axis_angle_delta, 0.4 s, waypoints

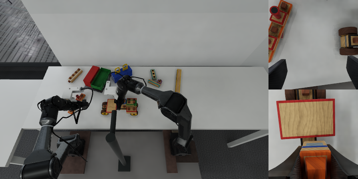R 238 56 122, 6 23 -97, 100 -4 5, 31. L 192 273 150, 41 -18 -89, -2 -98 18, 83. Camera -175 -37 889, 54 0 -84, 0 -100 0

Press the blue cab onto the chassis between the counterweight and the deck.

right position: -0.7 0.4 -1.5; rotation: 0.28 0.90 0.33 2.2; gripper: 0.0
left position: 0.0 0.0 0.0; gripper: 8.3
